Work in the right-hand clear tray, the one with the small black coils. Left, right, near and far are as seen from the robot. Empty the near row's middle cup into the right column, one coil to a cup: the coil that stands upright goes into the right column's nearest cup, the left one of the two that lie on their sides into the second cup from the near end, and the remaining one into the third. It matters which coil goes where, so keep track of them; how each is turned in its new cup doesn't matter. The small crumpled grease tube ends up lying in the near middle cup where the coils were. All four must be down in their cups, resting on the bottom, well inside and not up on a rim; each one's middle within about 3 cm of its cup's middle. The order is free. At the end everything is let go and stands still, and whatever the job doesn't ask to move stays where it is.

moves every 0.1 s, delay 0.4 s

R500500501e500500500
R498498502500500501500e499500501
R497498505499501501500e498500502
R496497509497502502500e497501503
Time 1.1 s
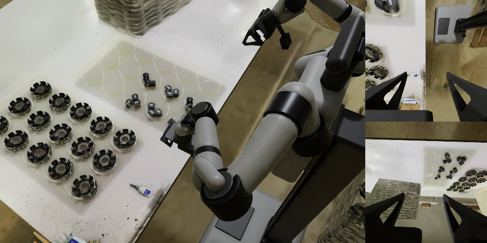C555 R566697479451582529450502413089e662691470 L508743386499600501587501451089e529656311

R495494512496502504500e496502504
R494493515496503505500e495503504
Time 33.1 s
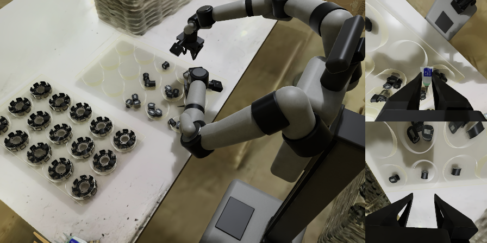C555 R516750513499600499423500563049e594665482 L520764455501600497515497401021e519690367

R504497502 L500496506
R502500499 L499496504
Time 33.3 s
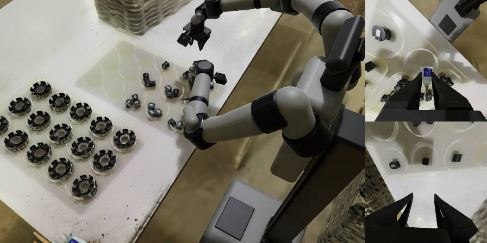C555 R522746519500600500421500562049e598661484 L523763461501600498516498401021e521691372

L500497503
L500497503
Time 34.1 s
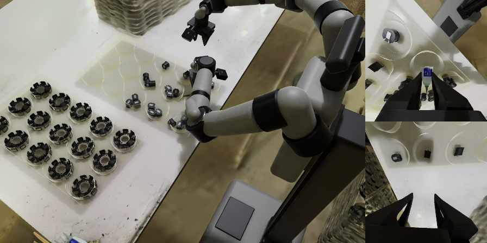C555 R526743523500600500420500560049e601659485 L524762466501600499519499402021e522689377

L504512500
L508522500500500500483
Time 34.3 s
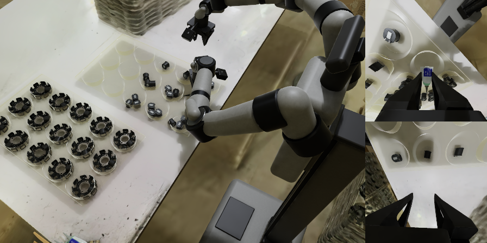C555 R526743523500600500420501560049e601659484 L524762466501600499519499402021e522689377

L511526500499500500483
L508518499499500500483
L504513501
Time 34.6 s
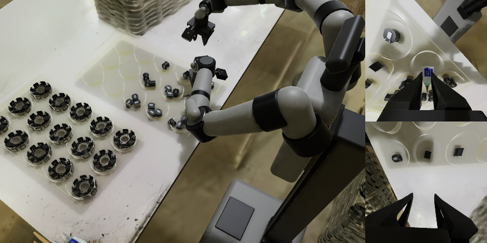C555 R526743523500600499420501560049e601659484 L524763466501600499519499402018e522689377

L501513501
L502516499
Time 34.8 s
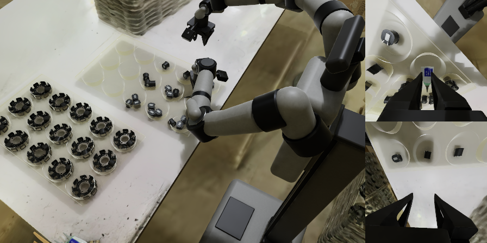C555 R526743523500600499420501560049e601659484 L525765467500600500519500402018e523690378

L503514499
L503511500e502501503
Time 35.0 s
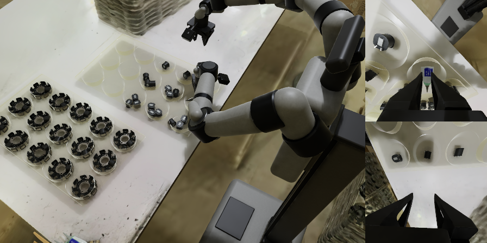C555 R526743523500600499420501560049e601659484 L527769466501600498519498402018e524692379

L502509500
L503508499
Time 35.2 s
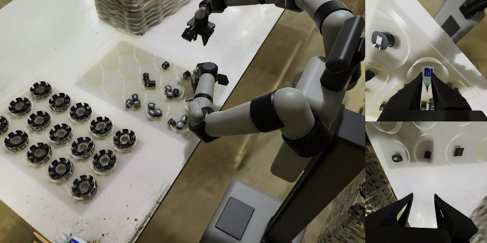C555 R526743523500600499420501560049e601659484 L526772466500600499520499402018e525693379

L501506501
L502506501
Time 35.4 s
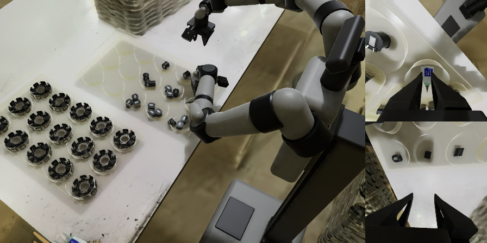C555 R526743523500600499420501560049e601659484 L526774466500600499520499402018e525694380

L502506501
L502505500500500499521
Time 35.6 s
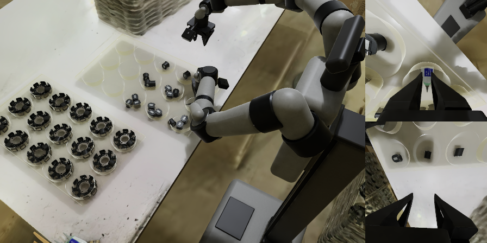C555 R526743523500600499420501560049e601659484 L527776466500600499520499402018e526694380

L502504500500500499521
L502503500500500500519
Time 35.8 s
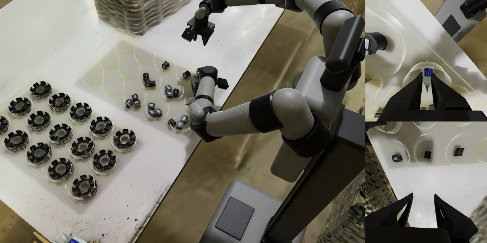C555 R526743523500600499420501560049e601659484 L526776466500600499520499402018e526694381

L502503499
hold
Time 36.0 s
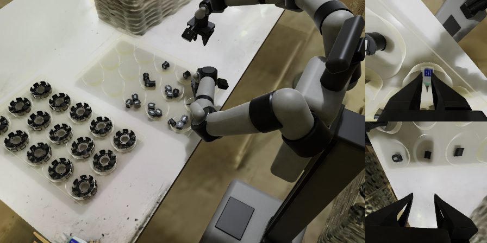C555 R526743523500600499420501560049e601659484 L526777466500600499520499402018e526695381

hold
hold
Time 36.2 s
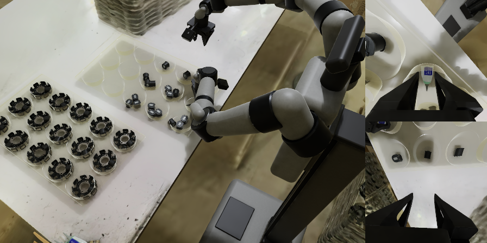C555 R526743523500600499420501560049e601659484 L527778466500600499520499402036e526695381

hold
hold
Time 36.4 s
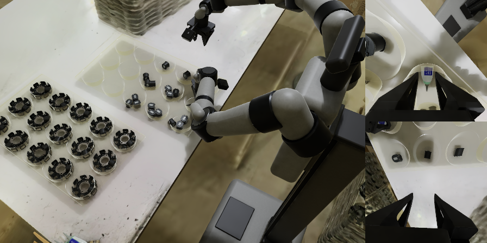C555 R526743523500600499420501560049e601659484 L527778466500600499520499402037e526695381

hold
hold
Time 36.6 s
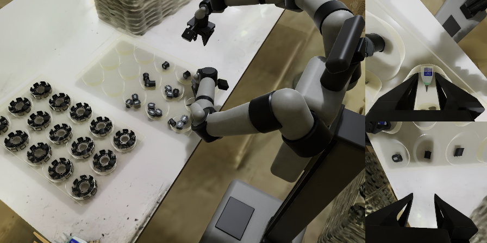C555 R526743523500600499420501560049e601659484 L527778466500600499520499402037e526695381

L500489500
L500479500
L498461497
L493449493
L486449484
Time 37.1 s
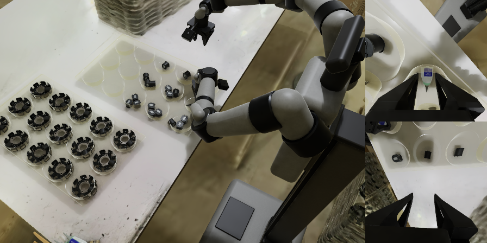C555 R526743523500600499420501560049e601659484 L527778466500600499520499402037e526695381

L481453480
L483465480e486468481
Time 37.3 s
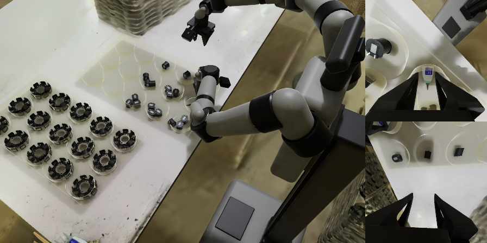C555 R526743523500600499420501560049e601659484 L529773467501600500519500402037e525693380

L486474483e490471486
L490484492
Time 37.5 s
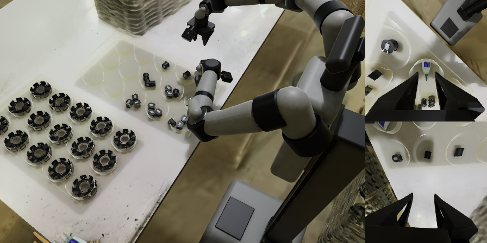C555 R526743523500600499420501560049e601659484 L529766466501600500518499402037e523690378

L496495496
L499499498
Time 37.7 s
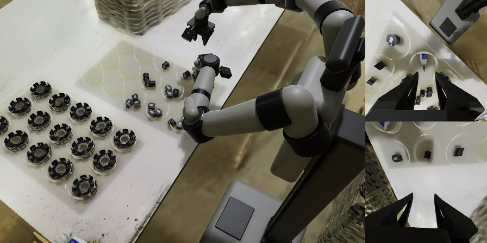C555 R526743523500600499420501560049e601659484 L526755462501600500518499402037e519684373

hold
hold
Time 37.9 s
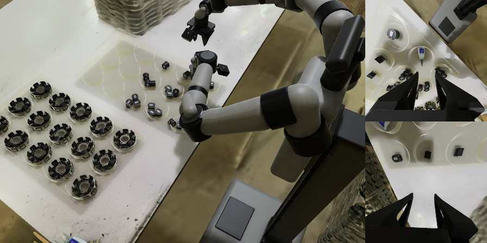C555 R526743523500600499420501560049e601659484 L523750460500600499519499402037e518679371

hold
hold
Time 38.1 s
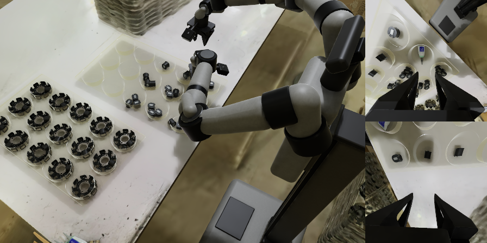C555 R526743523500600499420501560049e601659484 L523749460500600500519500402037e518678371

hold
hold
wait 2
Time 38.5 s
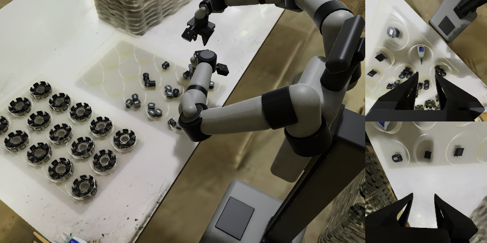C555 R526743523500600499420501560049e601659484 L523749460500600499519499402037e517678371

hold
hold
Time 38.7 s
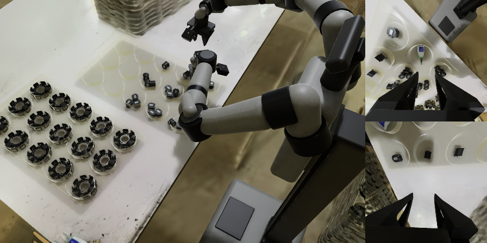C555 R526743523500600499420501560049e601659484 L523749459500600499519499402037e517678370

hold
hold
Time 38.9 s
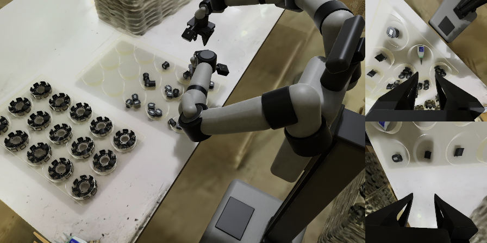C555 R526743523500600499420501560049e601659484 L523749459500600499519499402037e517678370

hold
hold
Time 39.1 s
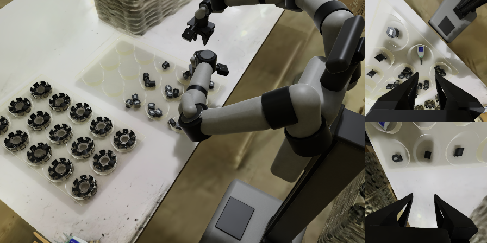C555 R526743523500600499420501560049e601659484 L523749459500600499519499402037e517678370

hold
hold
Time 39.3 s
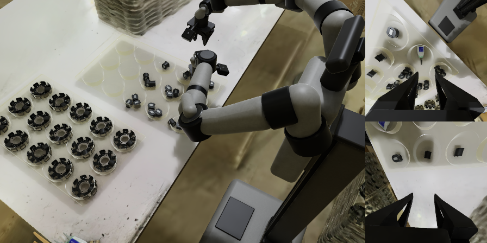C555 R526743523500600499420501560049e601659484 L523749459500600499519499402037e517678370

done
